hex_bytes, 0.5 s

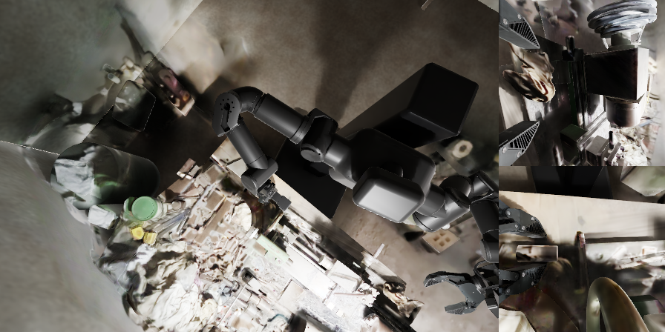R 104 1157 4, 23 95 -19, -64 0 -77, 45. L 678 944 -367, -63 60 -50, -63 -1 78, 108. Camera 1176, 1 99 14, 100 -1 0

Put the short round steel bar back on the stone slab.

7EF7FD80A7EF7FB815DDE800800800800800800000
